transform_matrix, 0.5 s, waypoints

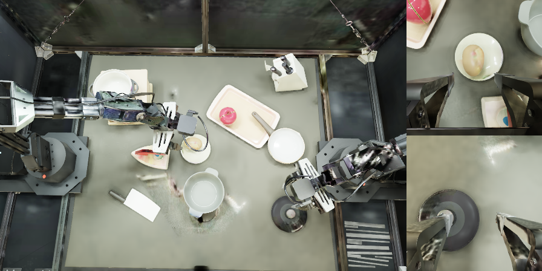R -95 -262 77, -26 52 -81, 91 42 -2, 53. L 78 67 79, -7 -46 -88, -99 15 1, 54. Camera -186 -8 1001, 28 1 -96, 2 -100 0
right matrix: -0.331 0.906 -0.262 -0.095 0.741 0.422 0.522 -0.262 0.584 -0.022 -0.811 0.077; gripper: 0.053
left matrix: -0.129 -0.989 -0.074 0.078 -0.875 0.149 -0.461 0.067 0.467 0.005 -0.884 0.079; gripper: 0.054

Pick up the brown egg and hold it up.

right matrix: -0.328 0.908 -0.261 -0.095 0.742 0.419 0.524 -0.262 0.585 -0.022 -0.811 0.078; gripper: 0.054
left matrix: -0.130 -0.989 -0.074 0.076 -0.872 0.150 -0.467 0.039 0.472 0.004 -0.881 0.033
